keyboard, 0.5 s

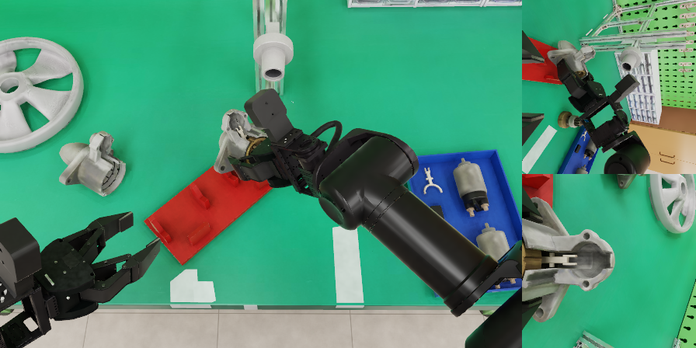R -38 791 460, -53 65 55, 72 0 69, 74. L -176 620 230, 65 34 68, 73 -6 -68, 52. Camera 885, -2 89 46, 100 2 0

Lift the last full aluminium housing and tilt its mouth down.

R> a9 r54 s83 i25 e3 j20 x41
